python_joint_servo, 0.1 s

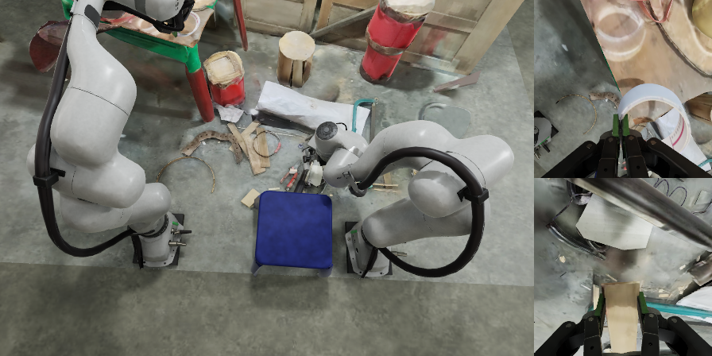R joints 27 -10 8 -166 -25 145 -41, 274 -279 85, 4 -29 -96, 99 16 0, 43. L joints 18 -17 -34 -96 7 90 -65, 478 289 568, 22 24 -95, 78 -63 2, 6. Camera -232 3 1274, 35 0 -94, 4 -100 2
right.servo_j([0.467, -0.181, 0.145, -2.895, -0.432, 2.537, -0.710])
right.gripper.move(0.043)
left.servo_j([0.310, -0.299, -0.593, -1.672, 0.127, 1.568, -1.127])
left.gripper.move(0.006)

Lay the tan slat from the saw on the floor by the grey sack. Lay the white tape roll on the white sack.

right.servo_j([0.459, -0.183, 0.146, -2.896, -0.433, 2.538, -0.713])
right.gripper.move(0.003)
left.servo_j([0.306, -0.263, -0.603, -1.625, 0.141, 1.529, -1.135])
left.gripper.move(0.000)
